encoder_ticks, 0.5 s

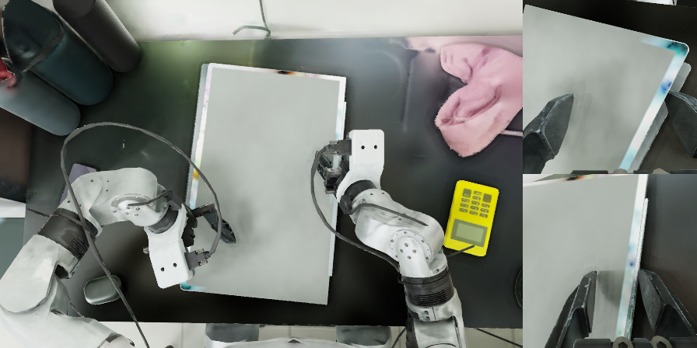R joints -18 -12 8 -18 66 59 -38, 312 -60 26, 67 32 -67, 9 -93 -35, 38. L joints -58 72 -72 7 -8 -60 -70, 163 132 44, -40 -40 -83, -30 91 -30, 82. Camera 154 -4 847, 15 6 -99, 1 -100 -6
1845,1906,2138,1839,2796,2722,1614,38,1392,2863,1224,2125,1960,1362,1252,82

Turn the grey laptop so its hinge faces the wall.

1694,1887,2222,2012,2737,2690,1845,36,1458,2896,1226,1958,1916,1531,1373,82
